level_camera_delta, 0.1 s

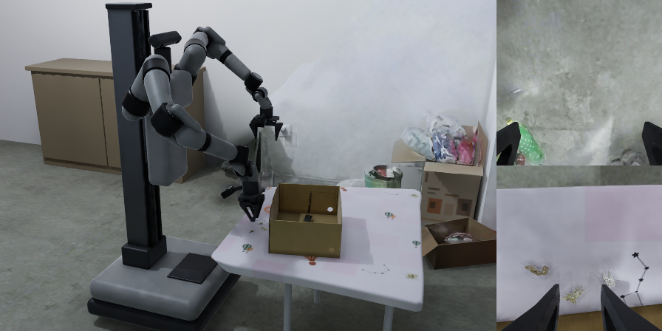R 21 791 1645, 12 99 -7, 37 2 93, 31. L 78 658 2168, 0 100 0, -95 0 32, 89. Camera 830, 0 34 94, 100 0 0

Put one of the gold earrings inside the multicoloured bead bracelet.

R498499485504499506501 L500500500500500500499
